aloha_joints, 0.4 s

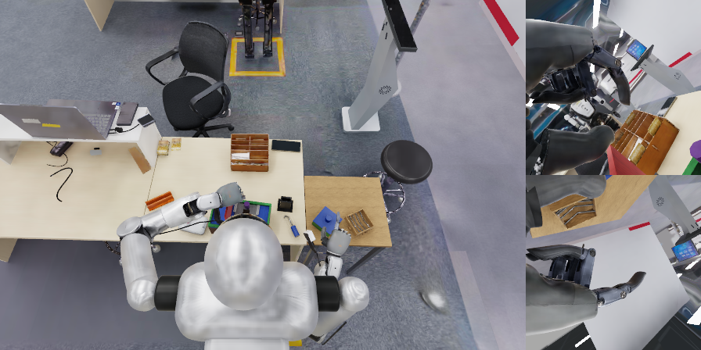R joints 13 18 -24 -92 68 -39 -28, 329 -333 170, 85 -2 -52, 46 -43 78, 97, tips 54 88 122, 46 202 105, 15 109 55, -1 115 59, -24 114 57. L joints -59 29 -71 -103 -66 -25 -14, 410 71 247, 60 -3 -80, -21 96 -19, 32, tips 42 -120 93, 44 -148 129, 17 -105 64, 1 -110 63, -23 -110 63. Camera -118 -38 1402, 48 0 -88, 1 -100 0
[-1.028, 0.514, -1.233, -1.798, -1.158, -0.441, -0.246, 0.34, 0.042, -0.120, 0.093, 0.044, -0.148, 0.129, 0.017, -0.105, 0.064, 0.001, -0.110, 0.063, -0.023, -0.110, 0.063, 0.235, 0.309, -0.418, -1.604, 1.180, -0.673, -0.481, 1.00, 0.054, 0.088, 0.122, 0.046, 0.202, 0.105, 0.015, 0.109, 0.055, -0.001, 0.115, 0.059, -0.024, 0.114, 0.057]

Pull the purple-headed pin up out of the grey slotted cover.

[-0.795, 0.193, -1.106, -1.568, -1.227, -0.740, 0.126, 0.41, 0.041, -0.120, 0.092, 0.044, -0.148, 0.129, 0.017, -0.105, 0.064, 0.001, -0.110, 0.063, -0.023, -0.110, 0.063, 0.235, 0.309, -0.418, -1.604, 1.180, -0.673, -0.481, 1.00, 0.054, 0.088, 0.122, 0.046, 0.202, 0.105, 0.015, 0.109, 0.055, -0.001, 0.115, 0.059, -0.024, 0.114, 0.057]
